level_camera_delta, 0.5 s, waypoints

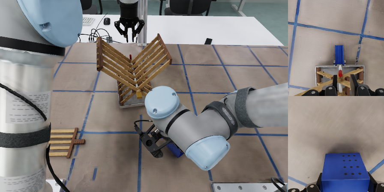R 127 581 329, 28 94 20, -59 0 81, 67. L -61 422 786, -1 100 6, 98 0 18, 24. Camera 630, 1 72 70, 100 -1 0

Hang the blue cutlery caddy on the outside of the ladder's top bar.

R500460500500500501459 L500500500500500500499
